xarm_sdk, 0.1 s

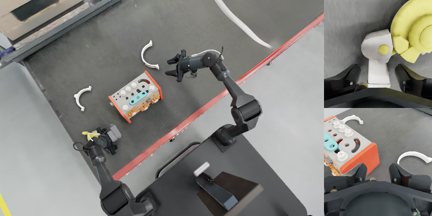R 451 -242 213, 61 53 -59, 66 -76 0, 39. L 388 225 27, 10 -18 -98, 99 -9 11, 56. Camera 165 47 1021, 18 -15 -97, -64 -77 1
right.set_servo_cartesian([450.7, -241.5, 213.3, -179.9, -54.1, 40.9])
right.set_gripper_position(384)
left.set_servo_cartesian([388.0, 224.5, 27.1, 173.3, 9.7, 83.4])
left.set_gripper_position(558)

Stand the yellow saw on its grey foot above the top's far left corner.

right.set_servo_cartesian([450.7, -241.5, 213.3, -179.9, -54.2, 40.9])
right.set_gripper_position(388)
left.set_servo_cartesian([388.8, 221.8, 27.5, 173.1, 9.6, 82.7])
left.set_gripper_position(574)
